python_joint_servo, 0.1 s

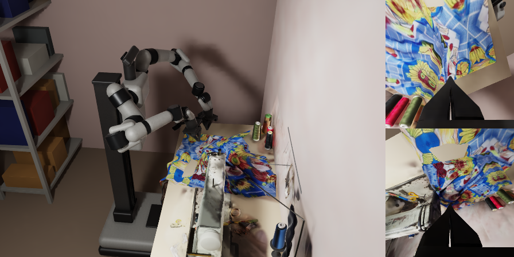R joints 49 105 92 -143 10 -24 -79, 351 -169 231, 33 2 -94, 31 94 13, 0. L joints -63 50 -76 -119 -19 24 -72, 382 89 126, 0 0 -100, -81 59 0, 0. Camera 472 -1535 1235, -9 82 -56, 99 11 0
right.servo_j([0.859, 1.828, 1.612, -2.500, 0.178, -0.418, -1.377])
right.gripper.move(0.000)
left.servo_j([-1.105, 0.876, -1.321, -2.073, -0.327, 0.421, -1.263])
left.gripper.move(0.000)

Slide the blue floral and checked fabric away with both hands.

right.servo_j([0.883, 1.973, 1.536, -2.429, 0.155, -0.390, -1.317])
left.servo_j([-1.100, 0.814, -1.301, -1.998, -0.362, 0.314, -1.288])
